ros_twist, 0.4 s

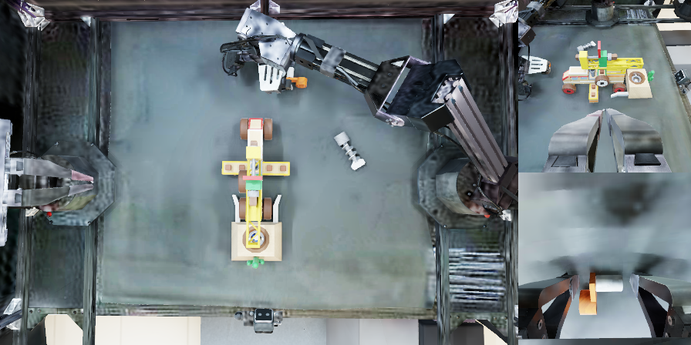R 274 -58 14, -5 -40 -91, 100 -10 -1, 53. L 1 256 310, -1 -79 -61, -100 2 -1, 0. Camera -1 1 700, 4 2 -100, 1 -100 -2

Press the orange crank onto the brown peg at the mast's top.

right_twist: {linear: {x: 0.000, y: 0.007, z: 0.005}, angular: {x: 0.00, y: 0.01, z: 0.00}}
right_gripper: {position: 0.004}
left_twist: {linear: {x: 0.000, y: 0.000, z: 0.001}, angular: {x: 0.00, y: 0.00, z: 0.00}}
left_gripper: {position: 0.000}
